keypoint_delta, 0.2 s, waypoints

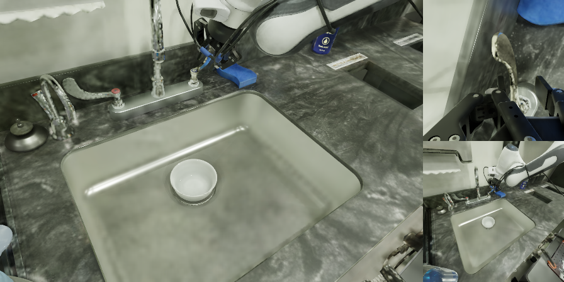R 22 379 667, -25 90 36, 74 41 -52, 40. Camera 455, 6 71 70, 100 -9 0

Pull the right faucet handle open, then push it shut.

R496512505493492507499500505
